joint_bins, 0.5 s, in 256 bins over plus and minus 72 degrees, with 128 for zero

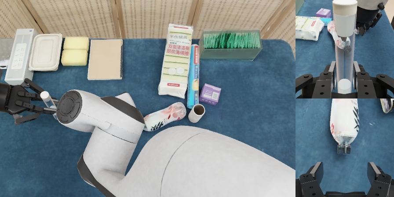R joints 21 4 28 -138 -25 132 84, 335 65 142, 15 -28 -95, -88 -48 0, 60. L joints 5 -15 30 -147 -41 99 92, 348 285 262, 6 -83 -55, -100 -8 0, 21. Camera 156 -8 860, 36 2 -93, 7 -100 1

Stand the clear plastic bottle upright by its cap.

128 149 118 127 102 145 145 181 128 128 128 128 128 128 128 0
